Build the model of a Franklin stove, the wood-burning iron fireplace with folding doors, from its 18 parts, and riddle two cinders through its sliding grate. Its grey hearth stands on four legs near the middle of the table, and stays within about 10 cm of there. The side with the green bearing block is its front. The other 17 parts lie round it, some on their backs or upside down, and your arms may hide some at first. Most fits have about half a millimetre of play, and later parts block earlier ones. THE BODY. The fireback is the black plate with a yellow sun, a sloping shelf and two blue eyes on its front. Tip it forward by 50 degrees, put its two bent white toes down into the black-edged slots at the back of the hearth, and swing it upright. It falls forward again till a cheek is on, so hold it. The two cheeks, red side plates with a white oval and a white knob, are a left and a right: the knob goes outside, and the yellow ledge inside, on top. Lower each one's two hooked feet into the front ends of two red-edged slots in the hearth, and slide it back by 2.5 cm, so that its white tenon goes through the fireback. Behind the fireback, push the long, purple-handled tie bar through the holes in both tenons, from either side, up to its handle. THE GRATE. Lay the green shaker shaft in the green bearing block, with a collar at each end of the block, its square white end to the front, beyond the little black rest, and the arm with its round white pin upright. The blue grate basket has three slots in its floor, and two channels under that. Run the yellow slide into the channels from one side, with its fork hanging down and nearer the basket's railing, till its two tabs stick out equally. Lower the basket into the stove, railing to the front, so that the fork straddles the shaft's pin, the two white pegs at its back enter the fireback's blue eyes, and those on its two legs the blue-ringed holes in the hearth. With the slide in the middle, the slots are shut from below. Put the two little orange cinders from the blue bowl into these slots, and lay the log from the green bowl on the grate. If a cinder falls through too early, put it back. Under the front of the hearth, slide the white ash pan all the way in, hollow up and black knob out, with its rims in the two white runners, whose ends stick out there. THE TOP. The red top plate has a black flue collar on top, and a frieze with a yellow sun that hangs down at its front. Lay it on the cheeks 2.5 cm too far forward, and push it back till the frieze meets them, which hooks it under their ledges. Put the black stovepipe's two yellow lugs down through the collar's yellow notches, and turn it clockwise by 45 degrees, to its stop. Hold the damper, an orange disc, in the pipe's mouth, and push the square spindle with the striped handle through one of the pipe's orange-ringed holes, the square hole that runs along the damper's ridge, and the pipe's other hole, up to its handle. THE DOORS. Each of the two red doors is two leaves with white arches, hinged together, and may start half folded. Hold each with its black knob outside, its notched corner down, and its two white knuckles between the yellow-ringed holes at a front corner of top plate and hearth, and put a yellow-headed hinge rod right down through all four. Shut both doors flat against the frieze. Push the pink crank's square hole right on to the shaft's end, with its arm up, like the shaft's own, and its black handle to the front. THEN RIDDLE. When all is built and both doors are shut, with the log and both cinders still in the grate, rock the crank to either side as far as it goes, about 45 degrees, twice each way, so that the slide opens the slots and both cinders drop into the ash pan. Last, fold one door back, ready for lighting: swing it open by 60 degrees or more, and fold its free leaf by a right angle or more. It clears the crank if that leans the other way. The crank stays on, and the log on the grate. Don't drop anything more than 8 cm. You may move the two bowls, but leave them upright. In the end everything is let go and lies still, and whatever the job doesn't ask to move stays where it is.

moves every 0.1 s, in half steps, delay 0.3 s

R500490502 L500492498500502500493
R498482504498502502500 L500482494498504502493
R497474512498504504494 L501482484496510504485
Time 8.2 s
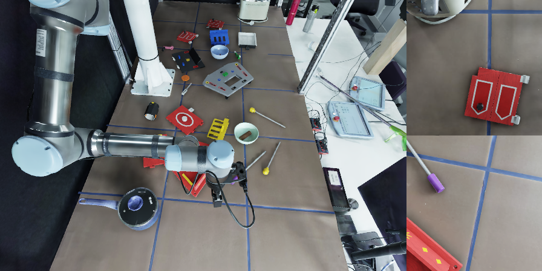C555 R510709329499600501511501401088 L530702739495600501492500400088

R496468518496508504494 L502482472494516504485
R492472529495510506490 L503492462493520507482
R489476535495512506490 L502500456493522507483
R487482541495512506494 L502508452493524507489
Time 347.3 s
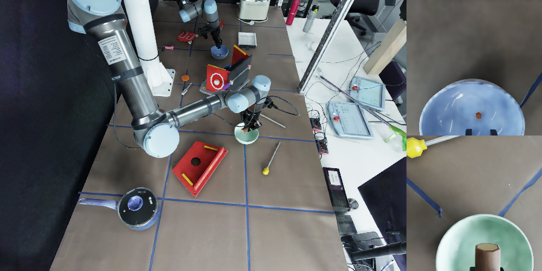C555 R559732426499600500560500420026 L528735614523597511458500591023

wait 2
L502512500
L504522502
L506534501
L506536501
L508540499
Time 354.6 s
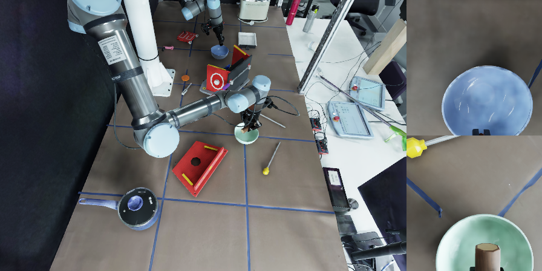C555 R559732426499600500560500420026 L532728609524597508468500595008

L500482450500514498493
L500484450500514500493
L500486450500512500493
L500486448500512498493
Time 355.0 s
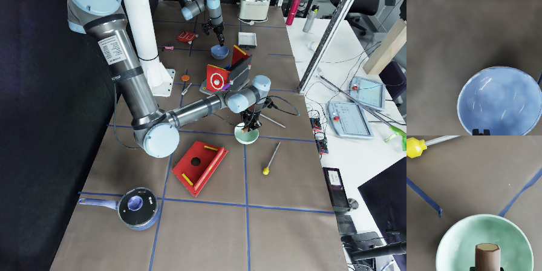C555 R559732426499600500560500420026 L533725604525597508472500596008

L500488450502512498493
L500490450502512498493
L500490450502512498493
L500490450502512498493
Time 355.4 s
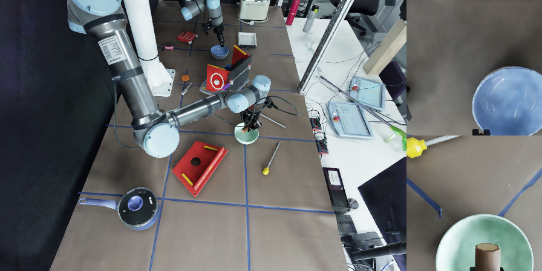C555 R559732426499600500560500420026 L533723598526596506478500597008

L500490450502512498493
L500492450502512498493
L500492450504512498493
L500492450504514500493
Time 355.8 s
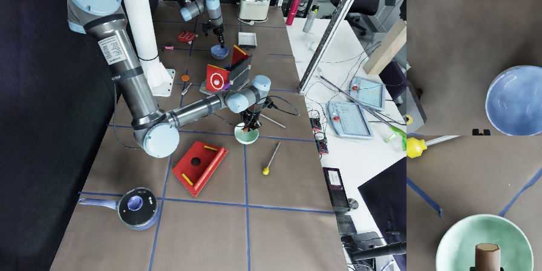C555 R559732426499600500560500420026 L533721592527596505483500598008

L500492450504514500493
L500492448504514500493
L500492448504514498493
L500492448504512498493
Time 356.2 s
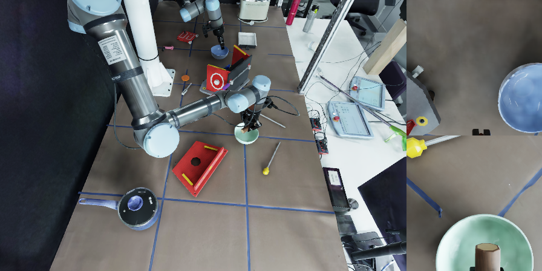C555 R559732426499600500560500420026 L533720586528596505488499599008

L498492450504512498493
L498494450506514498493
L498494450506514500493
L500494450506514500493
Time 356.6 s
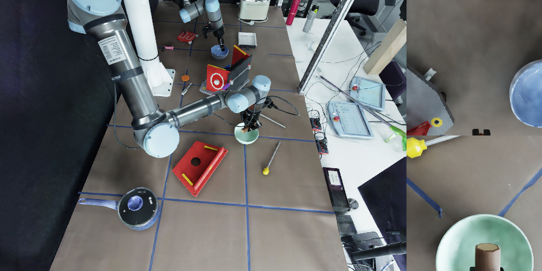C555 R559732426499600500560500420026 L533719581529596505493497600008

L500494448506514500493
L500492448506514500493
L500492448506514500493
L500492448506516500493
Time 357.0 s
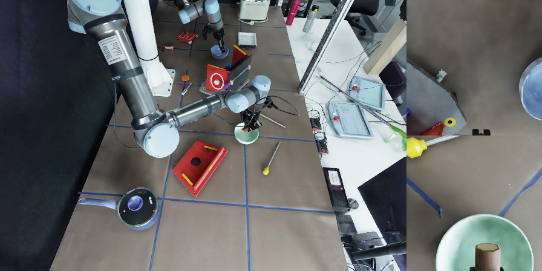C555 R559732426499600500560500420026 L534718575530595505499495600008

L500494450506514500493
L500494450506516500493
L500494450506516501493
L498494448506516501493
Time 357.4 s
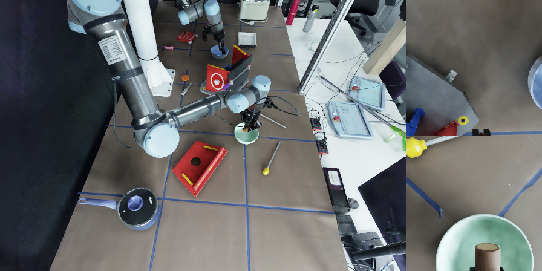C555 R559732426499600500560500420026 L534717569530595506504493600008

L498494448506516501493
L498494448506516501493
L500494448506516501493
L500494448506516501493
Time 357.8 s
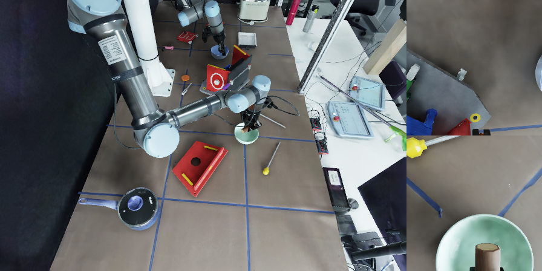C555 R559732426499600500560500420026 L534716563531595506511490599008

L500494448506516501493
L500494448504516502493
L498494448502516504493
L498494448502516504493
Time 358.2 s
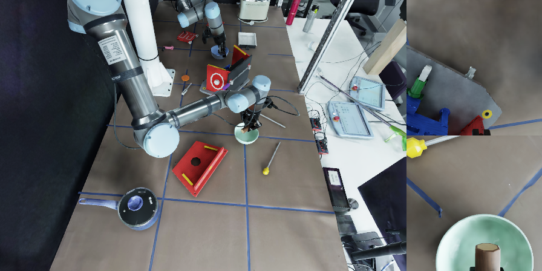C555 R559732426499600500560500420026 L534715557530595507517488598008

L498494448500516504493
L498496446500516504493
L498496446500516504493
L499496444500516504493
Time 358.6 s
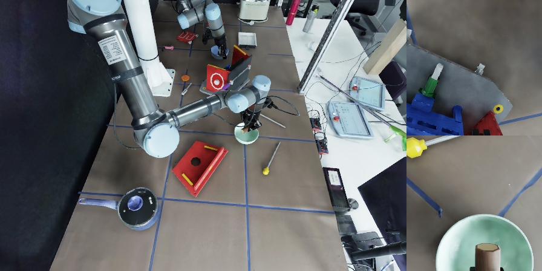C555 R559732426499600500560500420026 L534714552530595506524486596008

L498494446500516504493
L498496446498516504493
L498496446496516504493
L500496446496518504493
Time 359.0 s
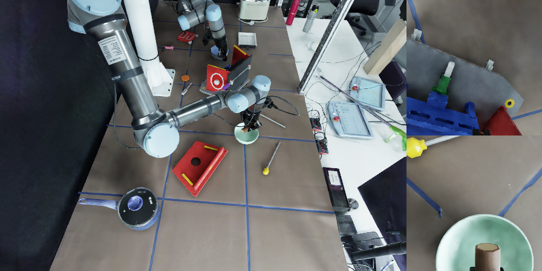C555 R559732426499600500560500420026 L535713546529596505529487595008

L500496446495518506493
L502496446495518506493
L502494448494516504493
L504496446494516504493
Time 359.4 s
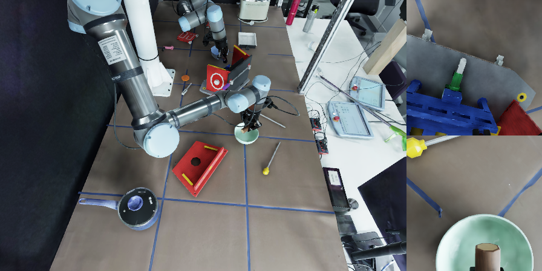C555 R559732426499600500560500420026 L534713540527596502537488592008

L502496446492516505493
L502498446492518505493
L502498446492518505493
L504498446492518505493
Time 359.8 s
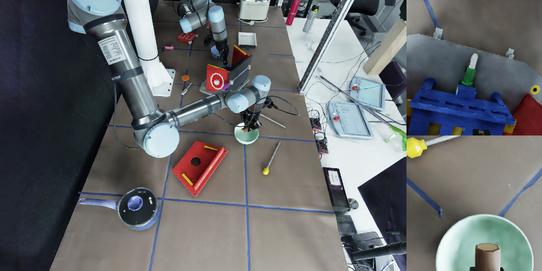C555 R559732426499600500560500420026 L534713534525597498543491590008

L504498448492518503493
L504500450492518503493
L502504452492518503493
L502506454492518503493
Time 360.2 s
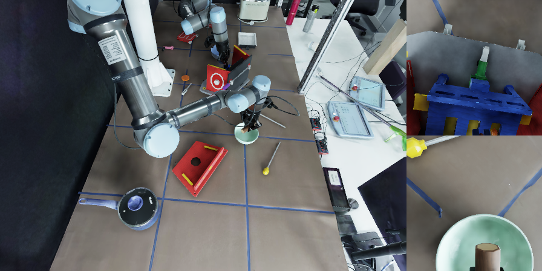C555 R559732426499600500560500420026 L535713527523597493550494586008

L503508458494516502493
L503506462494516500493
L501506468496512500493
L502508474496512500493
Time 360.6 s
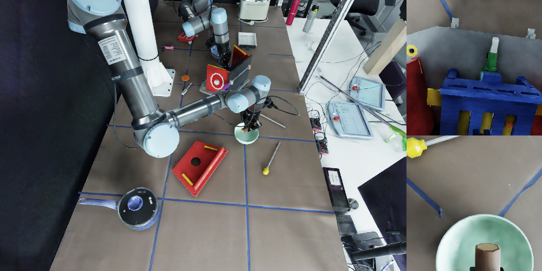C555 R559732426499600500560500420026 L535713522521597489556498583008

L500512480496512500493
L501514482498510500493
L501516486498510500493
L499514488498508500493
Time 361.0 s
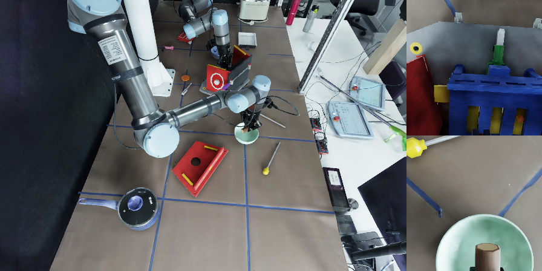C555 R559732426499600500560500420026 L535714518520597486561499579008

L499514490498506500493
L497514492
L498514494
L498514496
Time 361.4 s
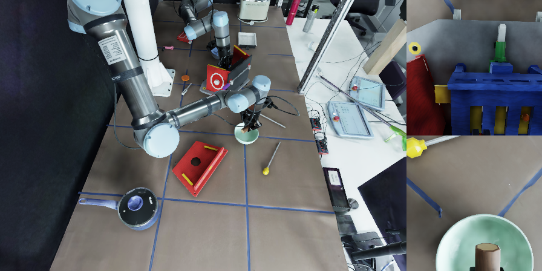C555 R559732426499600500560500420026 L535716517519597484564500577008

L496516496
L496516498
L496514498
L496514500
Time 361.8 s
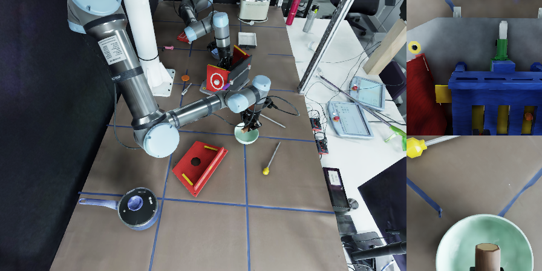C555 R559732426499600500560500420026 L536717516519597483565500576008

L498514500
L498512500
L498512498
L496510498
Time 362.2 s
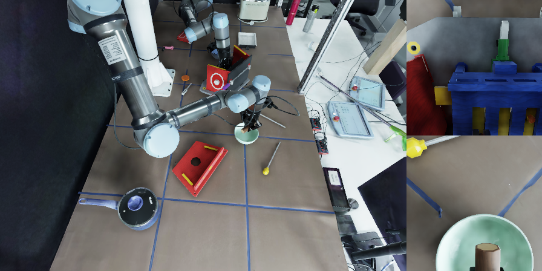C555 R559732426499600500560500420026 L536718516519597483565500576008

L496512498
L496512498
L496512500
L498512500
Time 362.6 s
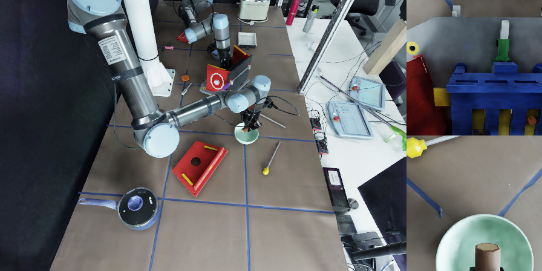C555 R559732426499600500560500420026 L536719516519597483565500576008

L498512500
L498510500
L498508500
L496506500
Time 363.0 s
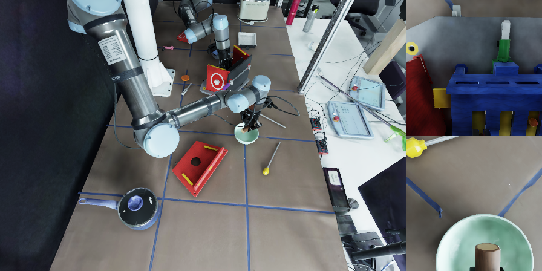C555 R559732426499600500560500420026 L536720516519597483565500576008

L496506498
L496504498
L498504498
hold
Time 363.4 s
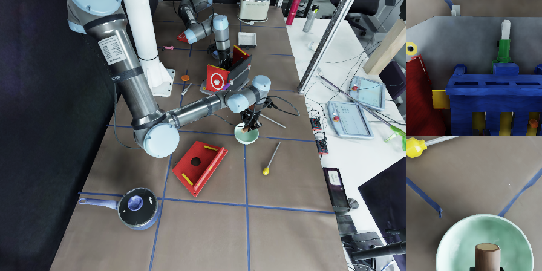C555 R559732426499600500560500420026 L536720516519597483565500576008

hold
hold
hold
hold
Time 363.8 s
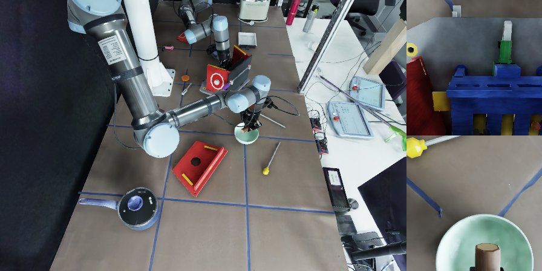C555 R559732426499600500560500420026 L535721516519597483565500576008

L500500500
L500504500
L500506500
L500508500
L500510500
L500510500
L500510502
L500510502
L500510502
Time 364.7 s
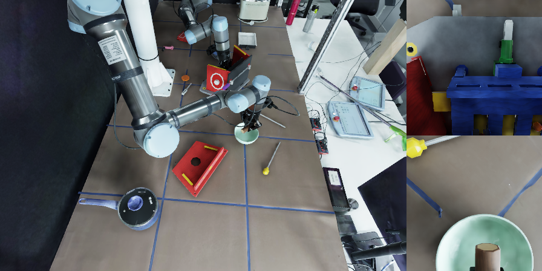C555 R559732426499600500560500420026 L535722516519597483565501576008

L500510502
L500510502
L500510502
L500510502
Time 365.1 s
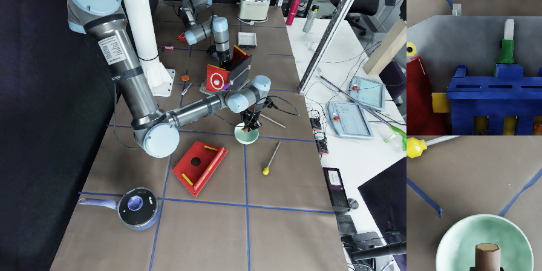C555 R559732426499600500560500420026 L535723516519597483565501576008

L498510502
L498512502
L498512502
L500510502
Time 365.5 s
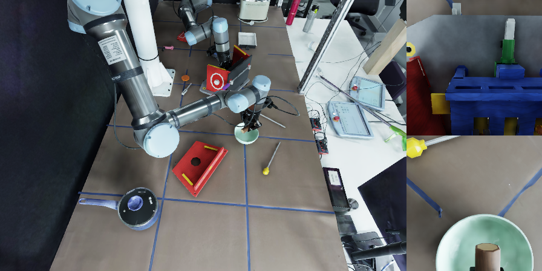C555 R559732426499600500560500420026 L535723516519597483565501576008

L500506504
L500504504
L500504504
L500504502
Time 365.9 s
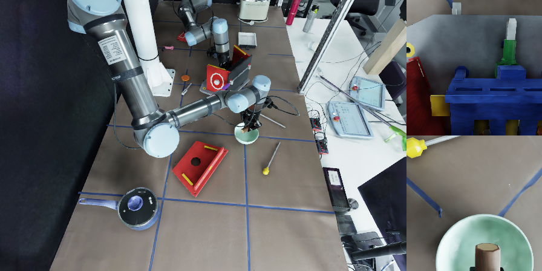C555 R559732426499600500560500420026 L535724516519597483565501576008

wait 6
R500490502500506500490 L500498500500500498514
R498480504500510500490 L500498500500500498511
R497470510500516500490 L500498500500500500511
R495462514500518498490 L498498500500500500511
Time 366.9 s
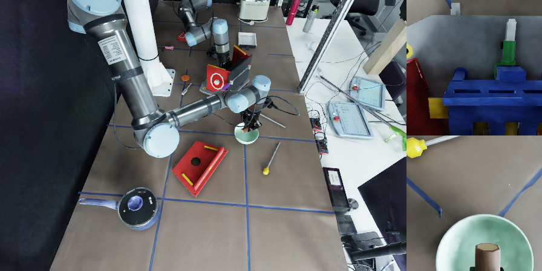C555 R559732426499600500560500420026 L535725516519597483565500576008

R494460521500520498490 L496486500
R492458525500520496490 L494478502
R490458525498520496490 L493468507
R488458527498520496490 L493464507
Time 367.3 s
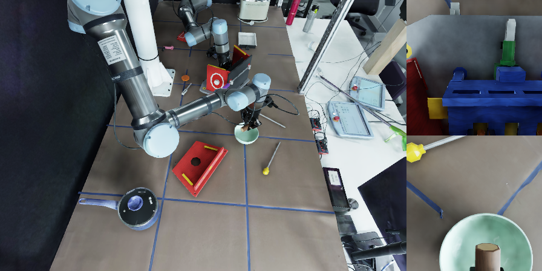C555 R559730426499600499557500418026 L535725516519597483565500576019

R486460529498518496490 L495458508
R485462531498518498490 L495456510
R485464533500518498490 L497452510
R485464535500516498490 L495452510
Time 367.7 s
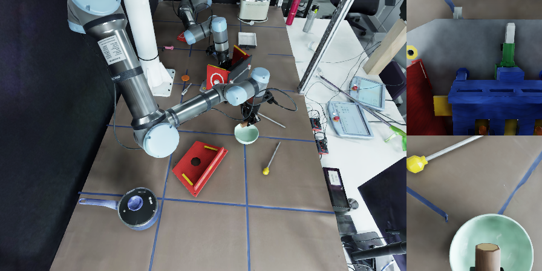C555 R558725429500600499549499413026 L534723516519597483565500576019

R485464535500516496490 L495452510
R485464535498516496490 L495452510
R485464535498516496490 L495452510
R487466535498516496490 L495452510
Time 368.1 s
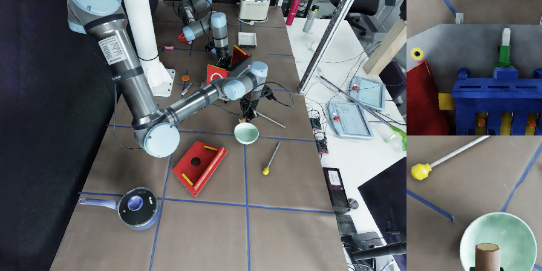C555 R556720433501600498542498409026 L533717517519597483565500576019

R485466535500516496490 L495452512502504500500
R485466535500516498490 L495452514506508501500
R485466537500516498490 L498454520508514501506
R485466537500516498490 L502458526510518503506
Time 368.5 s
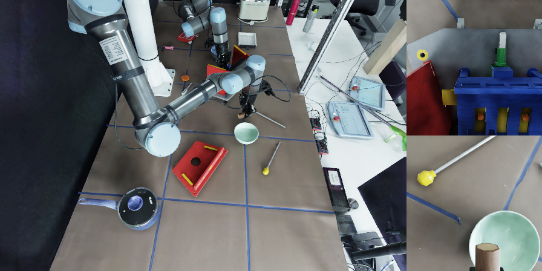C555 R554716436503600497535497407026 L532711518519597483565500576019

R485466537500516498490 L504458530512522503506
R485468537500516498490 L505462534512524503506
R485468537500516498490 L507464536512524501505
R485468539498516498490 L509466537510522499500
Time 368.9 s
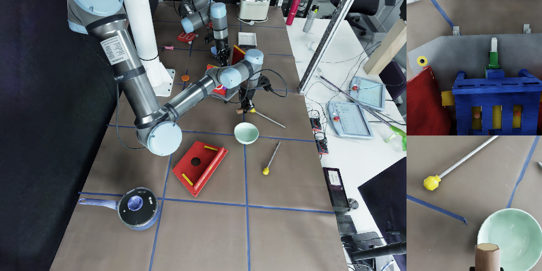C555 R553712440503600497529496404026 L531706521518597486569498573021

R485468539498516498490 L509468539510522499500
R485468539498516498490 L511470541508520497500
R485468539500516498490 L512472543510520497500
R485468539500516498490 L512474545510520497500
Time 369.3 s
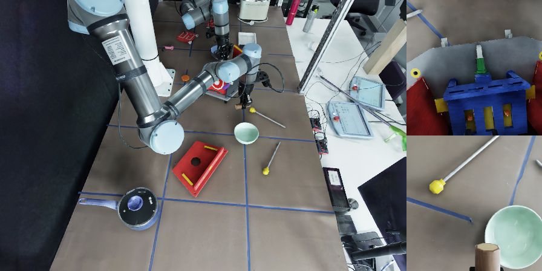C555 R551708445504600496522496403026 L532702525516598489576495565026

R483468540500516498490 L514474545510518499500
R483470540500516498490 L514474545510518499500
R483470540500516498490 L514476545510516499500
R485470539500516498490 L514476545510516499500
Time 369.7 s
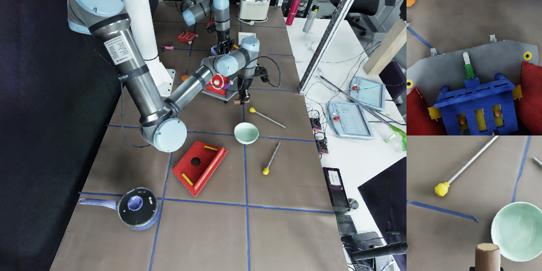C555 R550705448504600496516495401026 L532699529516598491580493559028

R485470541500518500490 L514476545510514499500
R485470541500518500490 L516476545510514499500
R485470541502518500490 L516476545510514501507
R485472541502516500490 L518476545510514501507
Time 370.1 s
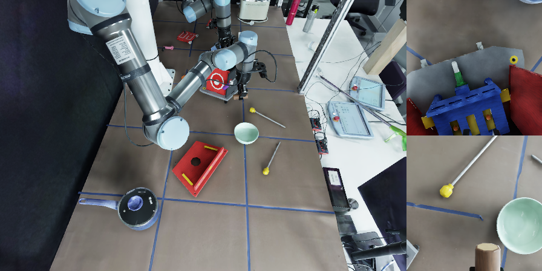C555 R548701453505600495508495400026 L534696535516599494585490552028

R485472541502516500490 L518478545512512503507
R483472542502516500490 L518478547512512503507
R484472544500516500490 L518478547512512503500
R484472544500516500490 L518478545512512503500
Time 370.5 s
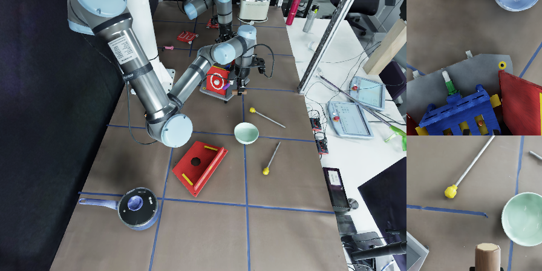C555 R546697458504600495501495400026 L535693540515599497588488546031

R486474543500516500490 L520478543512510505500
R486474543500516500490 L522480542514510505500
R486474543502516500490 L522480542514510505500
R486476543502516500490 L524480542514510505500
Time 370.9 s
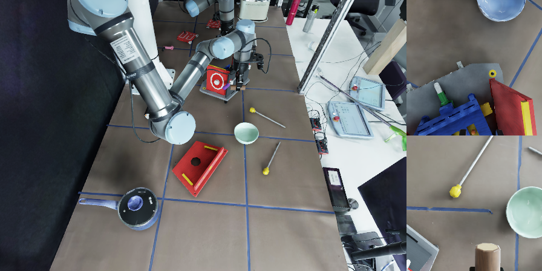C555 R544694463504600495494495400026 L537691546514599502590487541035

R484476544502516500490 L524482544514510505500
R484476544502516500490 L524484544515510507500
R484476545502514500490 L524486544515510507506
R486478545502514500490 L526488542515510507506
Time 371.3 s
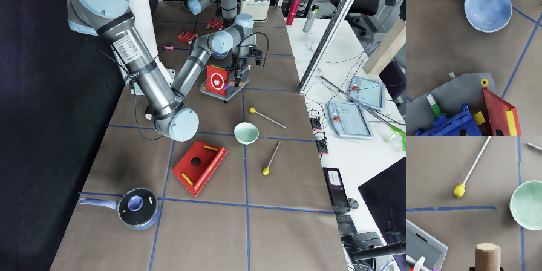C555 R543691467504600495487496401026 L539689551512599507592486537035

R486480547502514500490 L528490542515508507506
R486480547500514502490 L528492542515508507506
R486480547500514502490 L528494542515508507500
R484480547500514502490 L528494542515508507500
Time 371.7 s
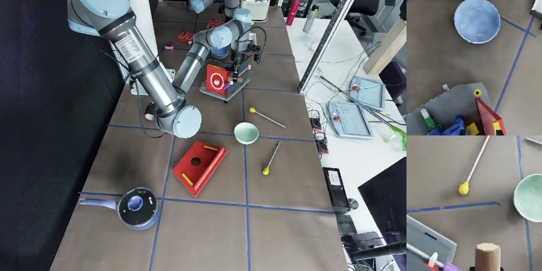C555 R541688473503600496481496402026 L542688556510599513594487532038

R486482547502514500490 L530498542513508507500
R486486547502514500490 L530500542513508507500
R486488547502514500490 L530502542513508507500
R486488547502512500490 L530504542511508507500
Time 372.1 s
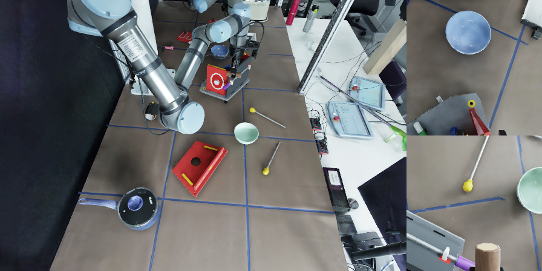C555 R539686478503600496475497403026 L545687561508598518595487528041

R486488549502512500490 L530506542510508505500
R486488547502512500490 L531506540510508505500
R486492549500512500490 L531510540510508505506
R486494549500512502490 L532514542510508505506
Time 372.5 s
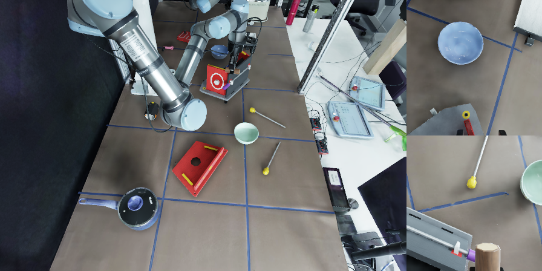C555 R538684483502600497469497405026 L548688566506597523597489524041

R486496549500512502490 L532516544510508505506
R486498549502510500490 L530518544510508505506
R488498549502510500490 L530518544510506505500
R488498549502510500490 L530518542508506505500
